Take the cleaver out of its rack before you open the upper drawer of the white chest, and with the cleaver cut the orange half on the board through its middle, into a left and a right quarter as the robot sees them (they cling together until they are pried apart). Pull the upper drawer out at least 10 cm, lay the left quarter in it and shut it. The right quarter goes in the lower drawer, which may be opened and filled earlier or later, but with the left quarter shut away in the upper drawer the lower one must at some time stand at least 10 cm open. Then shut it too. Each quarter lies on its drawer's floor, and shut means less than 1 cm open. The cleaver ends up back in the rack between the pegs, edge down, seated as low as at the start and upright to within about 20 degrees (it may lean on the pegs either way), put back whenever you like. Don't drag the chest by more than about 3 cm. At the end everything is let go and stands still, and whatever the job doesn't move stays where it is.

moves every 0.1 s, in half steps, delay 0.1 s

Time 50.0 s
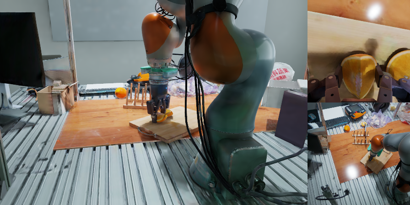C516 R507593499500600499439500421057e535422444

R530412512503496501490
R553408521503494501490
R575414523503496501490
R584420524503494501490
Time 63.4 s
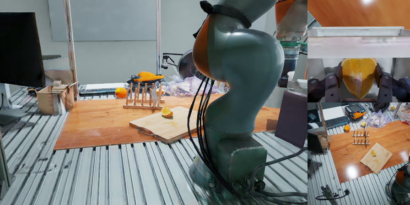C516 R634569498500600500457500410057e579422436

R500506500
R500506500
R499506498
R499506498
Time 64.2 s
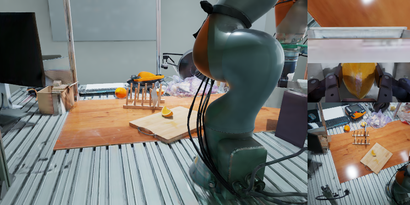C516 R634571498500600500457501410057e580422437

R500506500
R500506500
R500506500
R499504498
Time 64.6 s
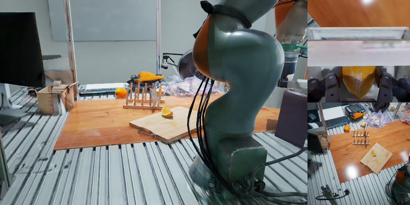C516 R634572498500600500457500410057e580422438

R499506498
R499506498
R499504498
hold
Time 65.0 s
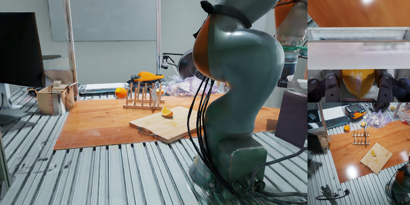C516 R634573498500600500457501410057e580423438

hold
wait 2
R500500500500500500514
R500500500500500500511
R500500500500500500511
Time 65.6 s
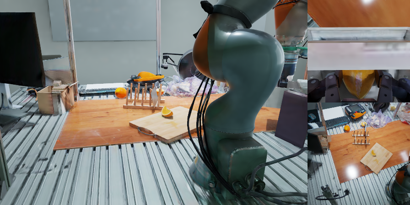C516 R634573498500600500457500410060e580423438

R500500500500500500506
hold
hold
hold
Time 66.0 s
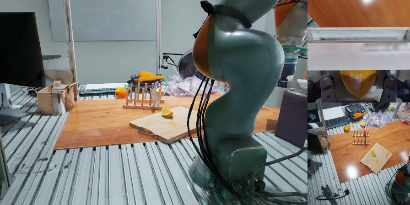C516 R634573498500600500457500410068e580422438

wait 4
R500472500
R500444500
R505416507
R507406506
R507408508
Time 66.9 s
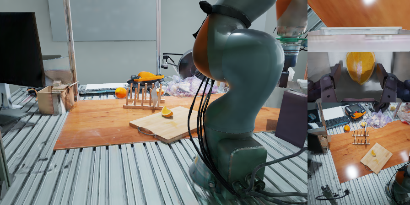C516 R633561497499600499457499410068e576420434

R505412507
R505446507
R505478507
hold
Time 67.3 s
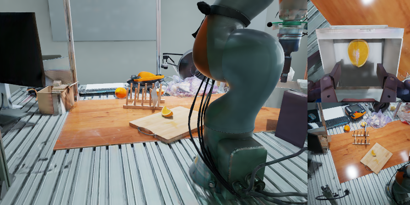C516 R634550498500600500457500410068e573418430

hold
hold
R490496506502512495460
R480496510504522488460
R471496513506524483460
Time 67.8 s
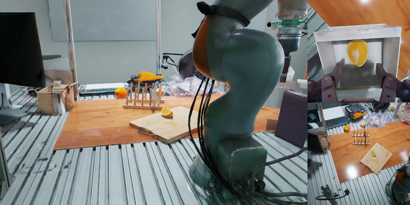C516 R633550498503600501450502413058e571418429

R469496514506524483460
R476494511505514490464
R477494513505514490476
R477496513507524485490
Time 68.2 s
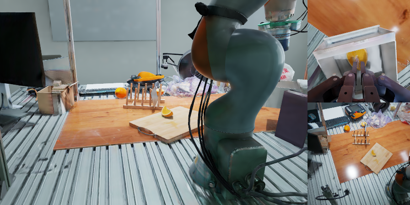C516 R629549500514599503437511423004e565416424

R475498512504514488500
R475496512504514488500
R473498514505522485500
R475498512505512490500
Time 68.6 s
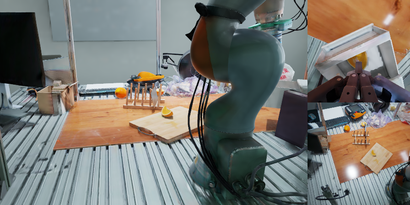C516 R626549502524597503426520435000e561415422

R472498515505512490500
R475498514505524485500
R473500514503514490500
R473504513502514489500
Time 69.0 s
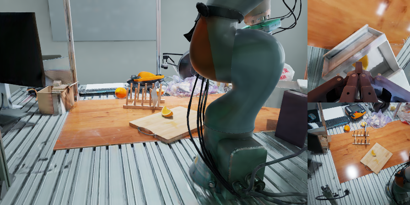C516 R622548504533594502420529448000e558415421

R478506509504526483500
R468512512504524483500
R470516511504524483500
R476522509504526483500
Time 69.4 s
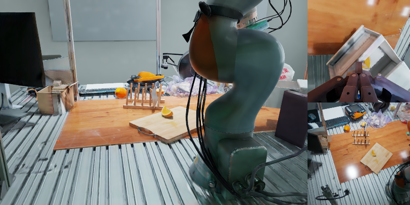C516 R618549506546589498415543469000e557416426

R479526508504526481500
R484528504502526482500
R487530505502526484500
R491532505504526481500
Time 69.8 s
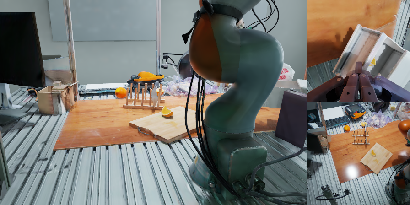C516 R616553506556582490417555490000e556418437

R491532504504528481500
R488534502502528482500
R493532505502528482500
R495534504504528481500
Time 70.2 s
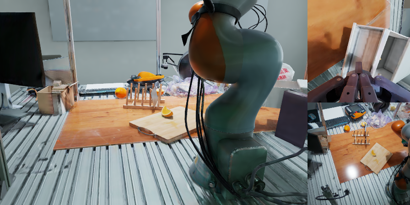C516 R615558506563575480426566511000e553423450

R498534501504528481500
R507528495501520487500
R518522491501516491500
R525516486501516491500
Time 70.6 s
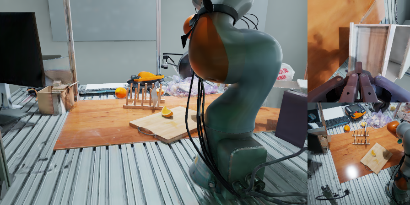C516 R617563506567569472436572525000e551429461

R520514490502512493500
R520510490499506496500
R524504489
R529502487
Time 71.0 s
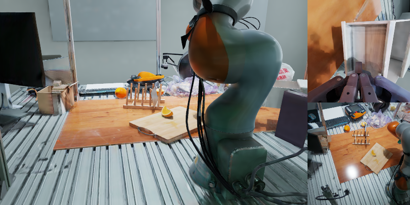C516 R621565504567567468440575528000e551432464

R530500484
R530498484
R530500484
R530500484
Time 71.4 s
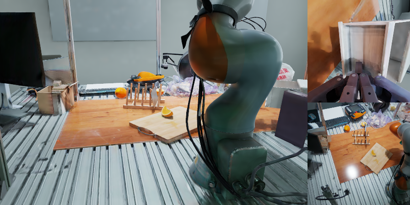C516 R626565501567567468440575528000e553431464

R525500486
R525500486
R527500487
R530498484
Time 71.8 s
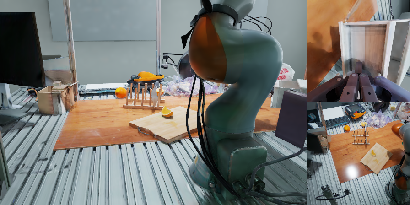C516 R631565499567567468440575528000e554431463

R530500484
R530500484
R530500484
R530500484
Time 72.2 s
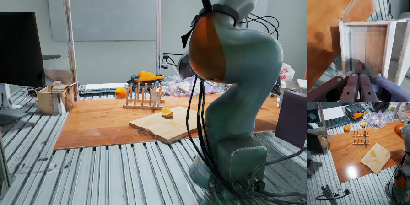C516 R636565497567567468440575528000e556430462

R527500486
R527500486
R527498486
R528498483
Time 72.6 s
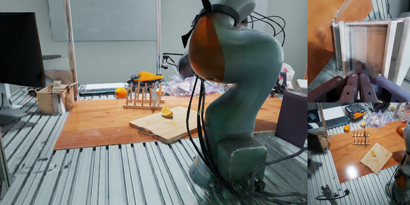C516 R642565494567567468440575528000e558430462

R530500484
R530500484
R525500486
R522500485
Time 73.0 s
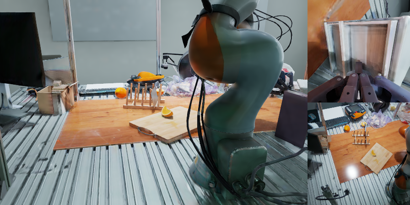C516 R646565492567567468440575528000e559430461

R523500487
R515498490
R507498495
R486486508
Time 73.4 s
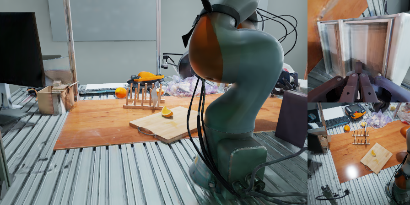C516 R649565490567567468440575528000e559429460

R469474514
R442456533
R425442544
R417436553
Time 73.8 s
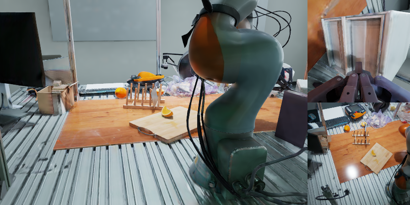C516 R642559492567566466440575528000e557428458

R415436552
R447462535
R482486520
hold
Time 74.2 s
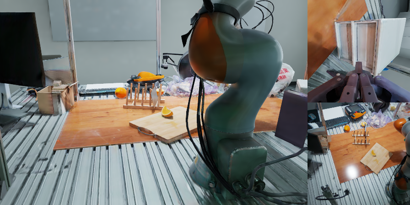C516 R629549500567566468440575528000e554426455

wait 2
R511520500e506506510
R542576497500500496500e520528548
R571646484e543558591
R573696455e564582611
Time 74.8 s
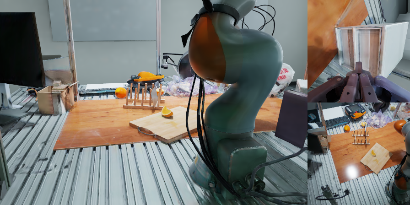C516 R637562502569566471442575530000e557430461

R555696436493502505500e570586600
R528646440492502507500e554564567
R508570460493500505500e527532531
R501522487
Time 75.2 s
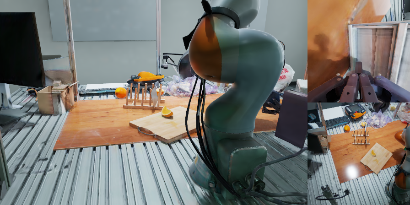C516 R645589493568566468440575529000e566441475

R499506498
R499504498
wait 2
R500502500
R502504499
R503504497
R505502496
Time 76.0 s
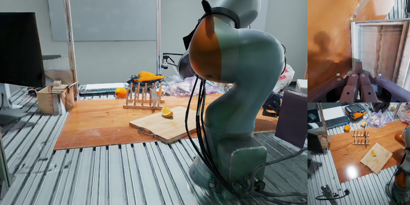C516 R645590493568567469440575528000e567442476

R505502496
R507502495
R507504495
R507502495
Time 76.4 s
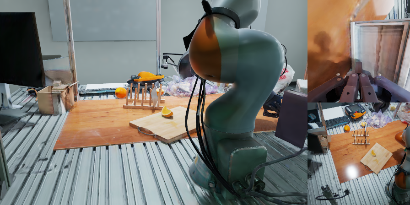C516 R645591492568567469440575528000e567442476

R505502496
R505502496
R505504496
R507504495
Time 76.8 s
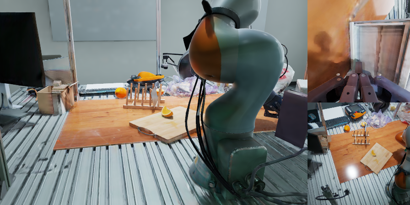C516 R646591492568567469440575528000e568443476

R507502495
R507502495
R505502496
R504502494
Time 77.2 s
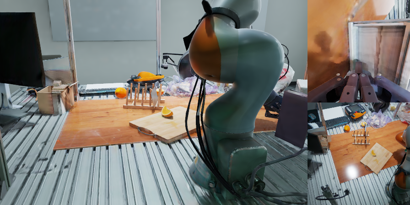C516 R647591492568567469440575528000e568443476

R505504496
R507504495
R507502495
R507502495
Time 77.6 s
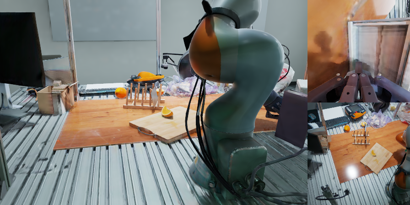C516 R648592491568567469440575528000e569443476

R505502496
R505502496
R505502496
R507502495
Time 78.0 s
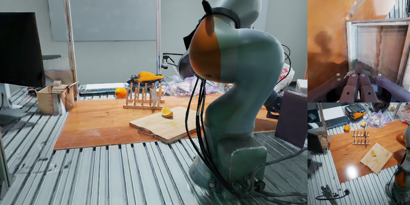C516 R649592491568567469440575528000e569443477

R505502496
R503504497
R503504497
R503504497
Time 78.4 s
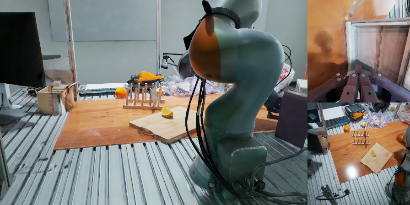C516 R649593491568567469440575528000e569444477

R503504497
R501506497
R501506497
R502506499
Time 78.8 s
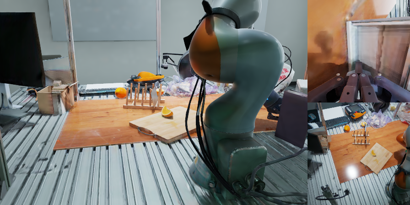C516 R649594490568567469440575528000e569444477

R502504499
R502504499
R500506500
R500500500
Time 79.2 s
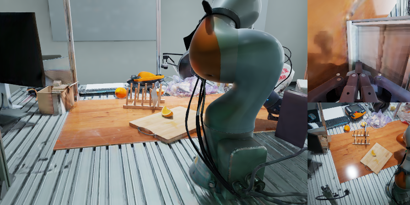C516 R650594490568566469440575528000e569445478

hold
R498498501
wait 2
R498500501
R498504501
R489504504
R482504509
R473504514
R470504516
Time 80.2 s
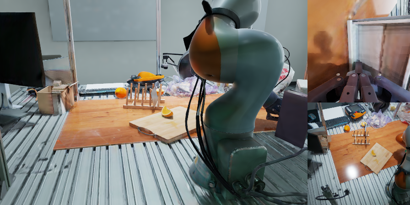C516 R648594491568566468440575528000e569445478

R468504517
R469504518
R469504518
R469504518
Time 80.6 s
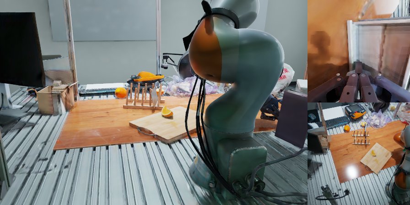C516 R642594493568566468440575528000e566445479

R469504518
R469504518
R469504518
R469504518
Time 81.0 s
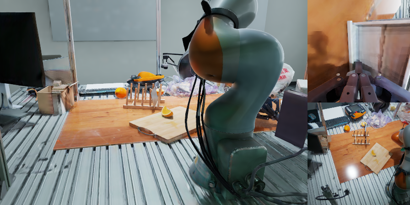C516 R636594496568566468440575528000e564446480

R468504517
R468504517
R469504518
R470504518
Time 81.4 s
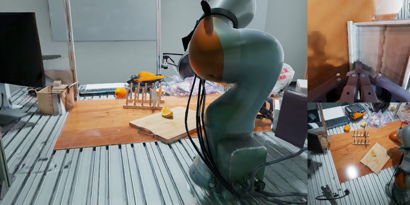C516 R632594498568566468440575528000e562446480

R470504518
R468504517
R468504517
R468504517
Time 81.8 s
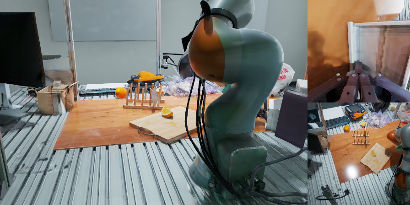C516 R626594501568566468440575528000e560447481

R468504517
R469504518
R469504518
R477488513
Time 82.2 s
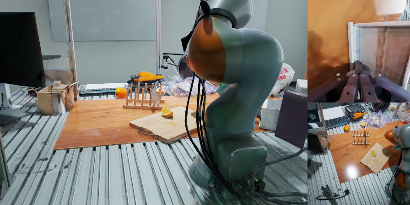C516 R620594504568566468440575528000e558447481

R486472508
R481432512502500499540
R470404516502500499540
R456390530503498501540
